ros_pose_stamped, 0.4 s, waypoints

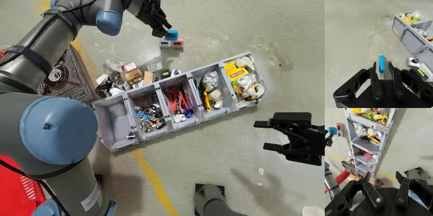R 336 -347 283, 0 58 -82, -71 -57 -40, 81. L 802 -56 117, 1 -70 -71, -100 -2 0, 43. Camera 348 -75 653, 13 4 -99, 7 -100 -4
right_pose: {position: {x: 0.3363, y: -0.3475, z: 0.2832}, orientation: {x: -0.879, y: 0.369, z: 0.117, w: 0.279}}
right_gripper: {position: 0.0811}
left_pose: {position: {x: 0.8023, y: -0.0558, z: 0.1170}, orientation: {x: 0.661, y: -0.648, z: 0.268, w: 0.267}}
left_gripper: {position: 0.0426}

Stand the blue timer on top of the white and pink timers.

right_pose: {position: {x: 0.3363, y: -0.3475, z: 0.2833}, orientation: {x: -0.879, y: 0.369, z: 0.117, w: 0.279}}
right_gripper: {position: 0.0812}
left_pose: {position: {x: 0.8033, y: 0.0191, z: 0.1878}, orientation: {x: 0.661, y: -0.648, z: 0.271, w: 0.265}}
left_gripper: {position: 0.0423}
